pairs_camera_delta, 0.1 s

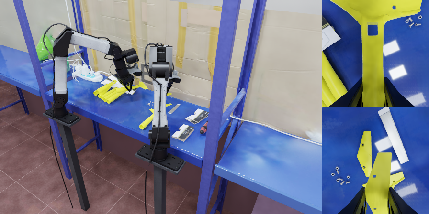R 13 -73 1330, 4 83 55, 53 45 -72, 29. L -182 -107 1379, 20 75 63, 56 44 -70, 25. Camera 749, 0 -84 -54

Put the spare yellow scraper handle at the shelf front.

R: position x=+2 y=+13 z=-20 rotation rx=-0.2 ry=-2.4 rz=-2.0 grip=-6 | L: position x=-1 y=+10 z=-13 rotation rx=+0.0 ry=-3.5 rz=-2.2 grip=-6
